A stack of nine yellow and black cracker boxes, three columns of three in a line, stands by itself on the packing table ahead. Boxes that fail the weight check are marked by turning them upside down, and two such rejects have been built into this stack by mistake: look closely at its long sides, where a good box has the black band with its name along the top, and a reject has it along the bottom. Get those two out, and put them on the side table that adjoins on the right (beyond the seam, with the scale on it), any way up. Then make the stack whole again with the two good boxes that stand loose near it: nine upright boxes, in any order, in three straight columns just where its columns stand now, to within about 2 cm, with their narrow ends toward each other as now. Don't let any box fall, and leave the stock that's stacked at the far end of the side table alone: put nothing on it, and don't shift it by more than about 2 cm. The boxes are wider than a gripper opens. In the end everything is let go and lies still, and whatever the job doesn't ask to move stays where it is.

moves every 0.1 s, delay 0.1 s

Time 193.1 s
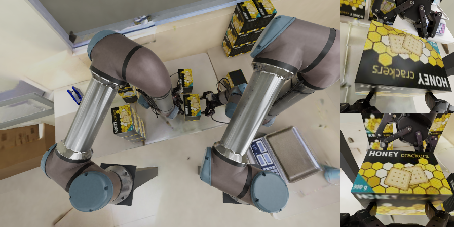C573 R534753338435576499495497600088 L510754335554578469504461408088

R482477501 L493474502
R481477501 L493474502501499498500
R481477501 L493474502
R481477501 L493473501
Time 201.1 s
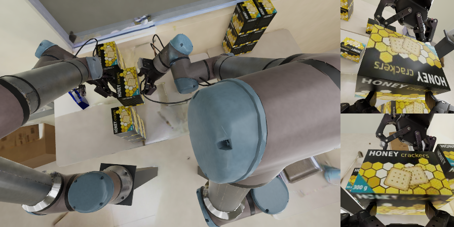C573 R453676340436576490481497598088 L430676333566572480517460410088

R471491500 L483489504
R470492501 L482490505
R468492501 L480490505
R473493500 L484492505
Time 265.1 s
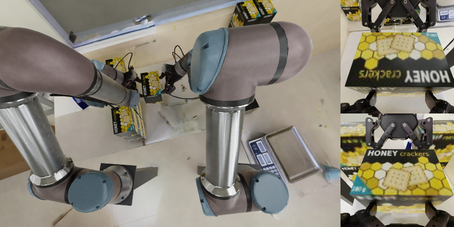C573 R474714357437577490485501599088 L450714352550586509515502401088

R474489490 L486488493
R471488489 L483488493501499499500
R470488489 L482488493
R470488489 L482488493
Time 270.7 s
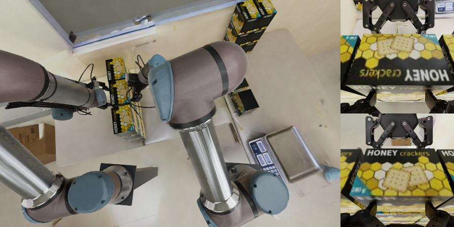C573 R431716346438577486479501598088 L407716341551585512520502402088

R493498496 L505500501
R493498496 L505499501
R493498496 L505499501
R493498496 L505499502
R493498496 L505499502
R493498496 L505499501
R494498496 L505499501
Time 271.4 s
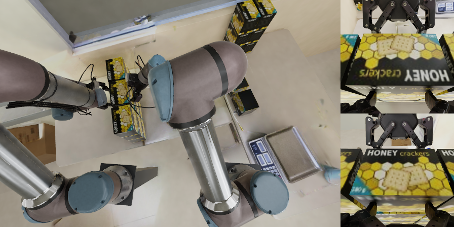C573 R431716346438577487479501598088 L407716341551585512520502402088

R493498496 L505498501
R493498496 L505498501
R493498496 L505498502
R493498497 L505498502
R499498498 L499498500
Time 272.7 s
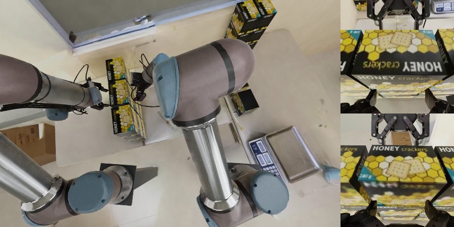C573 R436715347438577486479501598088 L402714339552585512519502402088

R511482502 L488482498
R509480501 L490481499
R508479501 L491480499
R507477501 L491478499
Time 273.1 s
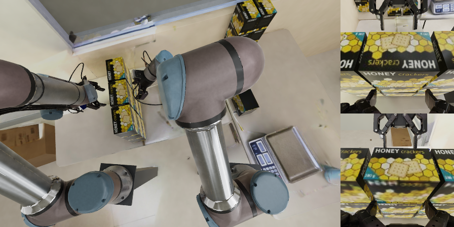C573 R439711347438577486479501598088 L399710339552585512519502402088

R507476501 L491477499
R507475501 L491476499
R507475501 L491476499
R506479500 L493480499
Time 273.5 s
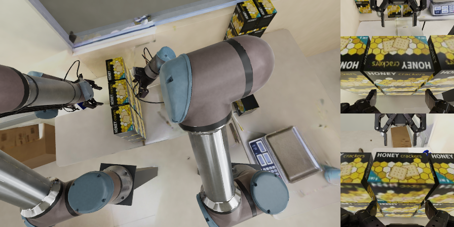C573 R441705348438577486479501598088 L397705338552585512519502402088

R504485500 L495486499
R502490500 L497491499
R501494500 L498495500
R500496499 L498497500
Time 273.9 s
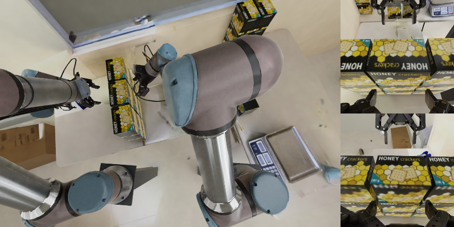C573 R442702348438577486479501598088 L396701338552585512519502402088

R500497499 L498498500
R500498499 L499498500
hold
hold
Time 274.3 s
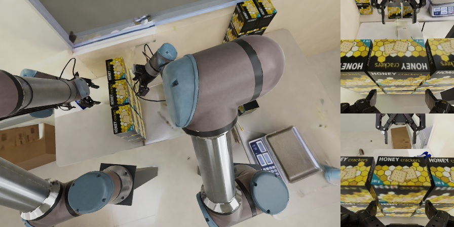C573 R442701348438577486479500598088 L395701338552585512519502402088

hold
hold
hold
hold
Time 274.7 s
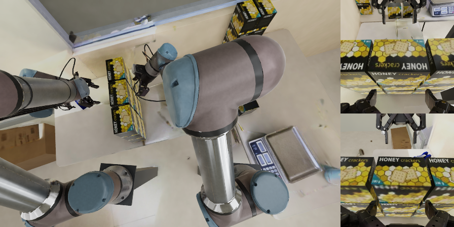C573 R442701348438577486479500598088 L395701338552585512519503402088

hold
hold
hold
hold
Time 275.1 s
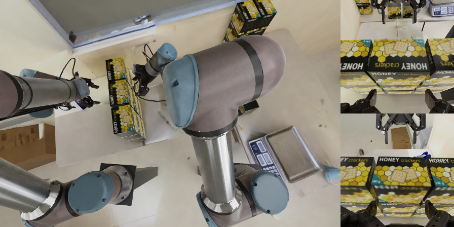C573 R442701348437577486479500598088 L395701338552585512519503402088

hold
hold
hold
hold
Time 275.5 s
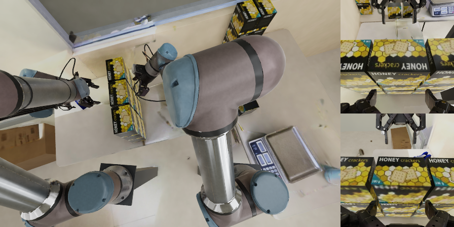C573 R442701348437577486479500598088 L395701338552585512519503402088

done
